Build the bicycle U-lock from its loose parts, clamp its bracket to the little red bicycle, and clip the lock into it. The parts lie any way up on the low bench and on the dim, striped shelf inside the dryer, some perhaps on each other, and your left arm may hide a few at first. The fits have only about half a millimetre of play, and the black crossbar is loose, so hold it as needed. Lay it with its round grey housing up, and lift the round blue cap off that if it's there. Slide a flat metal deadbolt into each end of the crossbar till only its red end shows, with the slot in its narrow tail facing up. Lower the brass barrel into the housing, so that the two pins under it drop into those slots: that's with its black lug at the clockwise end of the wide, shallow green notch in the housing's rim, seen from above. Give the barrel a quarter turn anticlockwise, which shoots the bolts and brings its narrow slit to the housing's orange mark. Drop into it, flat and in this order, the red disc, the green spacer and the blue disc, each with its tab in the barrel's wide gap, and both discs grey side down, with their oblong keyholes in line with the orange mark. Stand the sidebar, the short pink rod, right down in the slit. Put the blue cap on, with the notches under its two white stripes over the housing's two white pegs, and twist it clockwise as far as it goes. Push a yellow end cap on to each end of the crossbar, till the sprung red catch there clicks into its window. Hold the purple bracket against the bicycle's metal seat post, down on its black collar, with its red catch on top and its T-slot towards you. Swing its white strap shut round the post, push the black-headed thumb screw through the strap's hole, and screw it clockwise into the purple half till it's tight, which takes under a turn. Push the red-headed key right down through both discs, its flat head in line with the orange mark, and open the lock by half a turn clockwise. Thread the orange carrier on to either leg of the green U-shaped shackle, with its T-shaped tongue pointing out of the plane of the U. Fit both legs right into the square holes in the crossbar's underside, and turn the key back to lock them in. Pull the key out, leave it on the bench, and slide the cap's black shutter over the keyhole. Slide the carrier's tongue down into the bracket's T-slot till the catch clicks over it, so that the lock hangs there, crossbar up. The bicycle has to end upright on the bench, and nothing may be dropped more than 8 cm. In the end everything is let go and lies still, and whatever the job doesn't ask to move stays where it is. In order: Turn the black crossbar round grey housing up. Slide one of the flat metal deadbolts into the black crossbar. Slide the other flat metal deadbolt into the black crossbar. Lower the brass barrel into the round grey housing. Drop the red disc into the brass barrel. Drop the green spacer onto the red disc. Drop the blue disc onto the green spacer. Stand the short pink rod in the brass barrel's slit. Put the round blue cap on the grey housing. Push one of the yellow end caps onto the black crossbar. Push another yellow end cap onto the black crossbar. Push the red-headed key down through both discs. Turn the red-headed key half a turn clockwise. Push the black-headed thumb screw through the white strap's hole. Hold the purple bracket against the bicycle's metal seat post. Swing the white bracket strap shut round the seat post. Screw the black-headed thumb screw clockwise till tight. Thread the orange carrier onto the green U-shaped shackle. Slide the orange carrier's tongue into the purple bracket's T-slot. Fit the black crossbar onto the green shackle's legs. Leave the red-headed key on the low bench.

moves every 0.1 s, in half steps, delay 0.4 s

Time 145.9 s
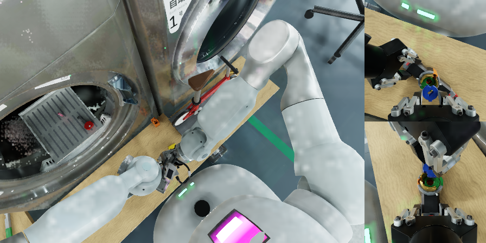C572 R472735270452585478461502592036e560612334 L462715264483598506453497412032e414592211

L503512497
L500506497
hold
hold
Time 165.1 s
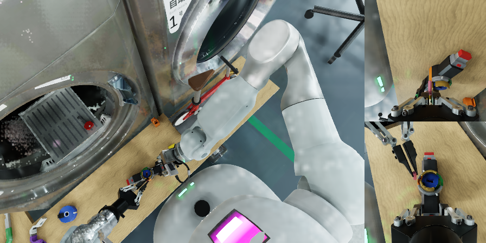C572 R472735271452585479462502592036e560612334 L463719257548564561422499562007e408601160

R502500491 L502492507512498489494
R502500494 L505492507509498492494
L506492508e502514489
L508488512e503512487
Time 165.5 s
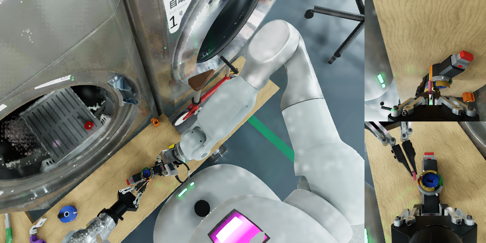C572 R472735271452585478462502592036e560612334 L463719257551556565422500562007e408604158

L506488511
L506488511
L506486511
L505486512
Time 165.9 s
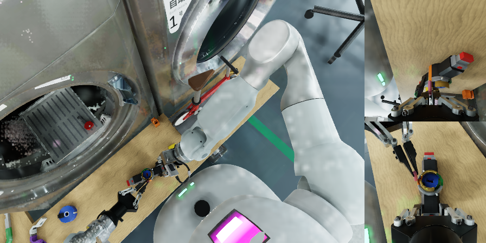C572 R472735270452585478461502592036e560612334 L464720257553552567421501562007e408606157

L504486511
L502486513
L502488510
L500494506
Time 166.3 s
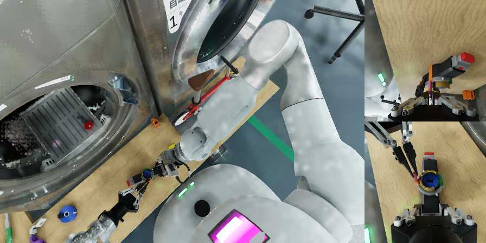C572 R472735270452585478461502592036e560612334 L464720257553552567421501561007e408607156

L502496504
hold
hold
hold
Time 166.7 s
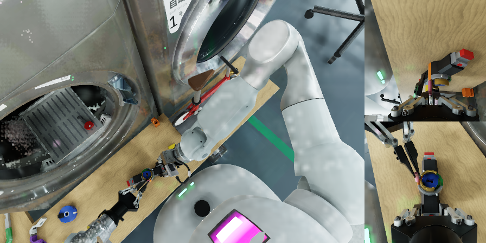C572 R472735270452585478461502592036e560612334 L464719258553551568421501561007e408607156

L499500502
L497502500
L494502500
L493502499
L493502502
L493502505
L492502506e501508493
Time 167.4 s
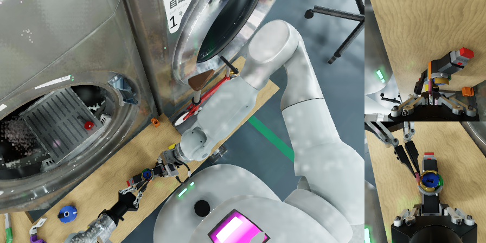C572 R472735270452585478461502592036e560612334 L464719258553551568421501561007e408607156

L492502509e502510491
L492502506
L493502505
L493500505
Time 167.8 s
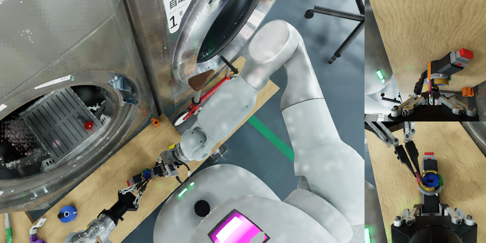C572 R472735270452585478461502592036e560612334 L464719258554551567421501562007e408607157

L495500506
L498500506
L498500506
L498500506
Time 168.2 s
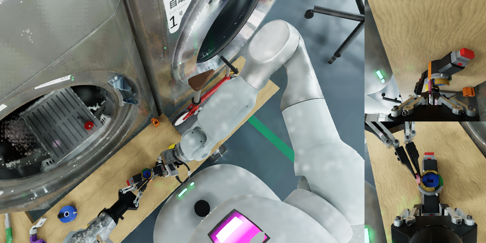C572 R472735270452585478462502592036e560612334 L465719259554551567422501562007e408609156

L496498505
L496498505
L493498505
L493498505
